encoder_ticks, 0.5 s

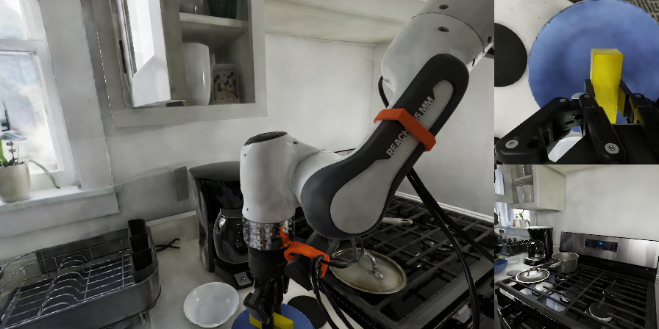R joints 32 21 20 -120 -12 139 36, 359 456 107, 0 0 -100, -42 91 0, 26. Camera 49 671 494, 84 -49 -22, -51 -86 -5
2408,2283,2281,680,1907,3630,2455,26

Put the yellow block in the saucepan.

2403,2265,2285,668,1914,3624,2447,0
